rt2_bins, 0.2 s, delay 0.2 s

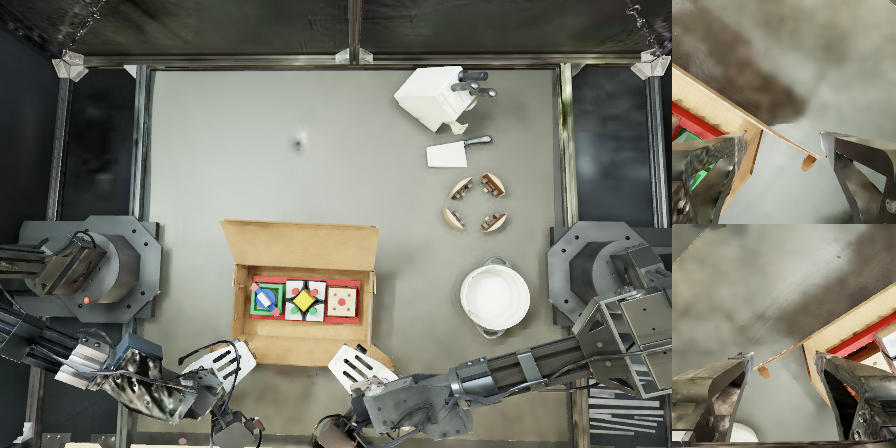R -167 -41 84, -1 1 -100, 61 79 1, 55. L -160 217 79, -2 -1 -100, -57 82 0, 56. Camera 4 4 860, 10 3 -99, 2 -100 -3

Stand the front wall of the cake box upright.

0 137 125 128 125 127 134 36 138 131 128 130 126 122 37
